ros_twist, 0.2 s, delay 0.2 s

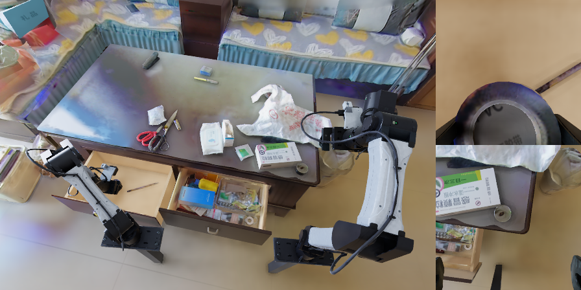R 269 -351 629, 47 0 -88, 3 -100 2, 98. L 281 549 107, 42 -9 -90, -12 -99 4, 67. Camera -177 10 1217, 57 2 -82, 7 -100 3

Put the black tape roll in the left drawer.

right_twist: {linear: {x: 0.000, y: 0.000, z: 0.000}, angular: {x: 0.00, y: 0.00, z: 0.00}}
right_gripper: {position: 0.098}
left_twist: {linear: {x: 0.041, y: -0.018, z: -0.092}, angular: {x: -0.01, y: 0.04, z: -0.03}}
left_gripper: {position: 0.040}
